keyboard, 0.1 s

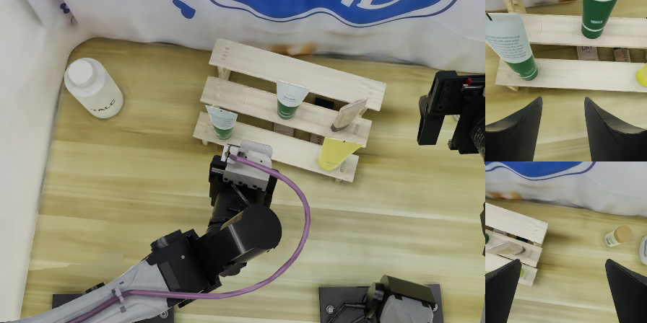R 275 607 205, -2 56 83, 100 -1 3, 87. L 8 779 154, 22 41 88, 97 0 -25, 43. Camera 905, 0 98 20, 100 0 0

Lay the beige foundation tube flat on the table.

R> a2 f1 L> a6 r5 w3
